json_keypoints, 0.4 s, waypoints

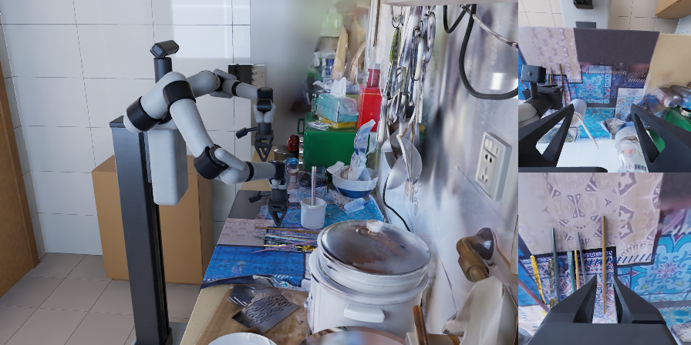R 380 -3 36, 0 0 -100, 11 99 0, 25. L 311 181 230, 1 0 -100, -2 100 0, 89. Camera 451 -1475 765, -9 93 -34, 100 10 0
{"right": {"points": [379.8, -3.0, 156.1, 377.4, -25.1, 36.0, 382.4, 19.7, 36.2]}, "left": {"points": [309.2, 180.7, 349.8, 310.0, 235.2, 229.8, 312.0, 126.2, 229.9]}}

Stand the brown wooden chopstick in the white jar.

{"right": {"points": [379.6, -3.4, 131.6, 377.1, -25.6, 11.4, 381.4, 20.3, 11.7]}, "left": {"points": [310.4, 182.6, 349.8, 311.3, 237.0, 229.8, 313.2, 128.1, 229.9]}}
